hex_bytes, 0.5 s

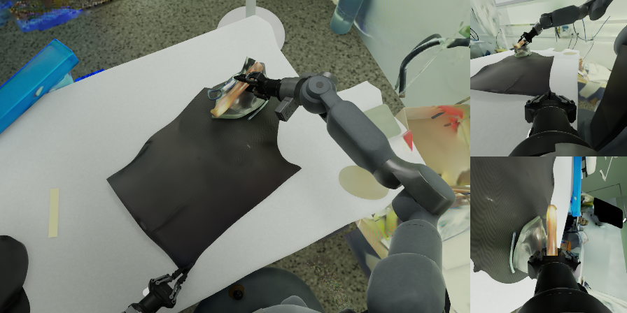R 11 1075 594, -71 55 45, -45 -84 32, 32. L -134 1150 41, 59 49 64, 74 0 -68, 9. Camera 1159, 0 95 31, 100 0 0

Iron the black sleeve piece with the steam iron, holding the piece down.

AE48958F97A98067FDD008027FA803800800800FFF
